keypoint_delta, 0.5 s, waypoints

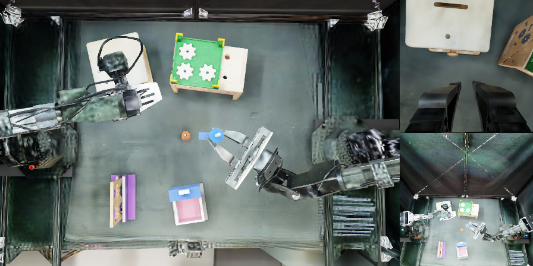R 44 619 29, -83 1 55, -55 -1 -83, 17. L -155 735 127, -4 97 25, 95 -4 31, 16. Camera 884, 2 100 6, 100 -2 0

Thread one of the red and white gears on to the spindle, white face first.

R520485478482504474503504501 L532432530542503446527508433
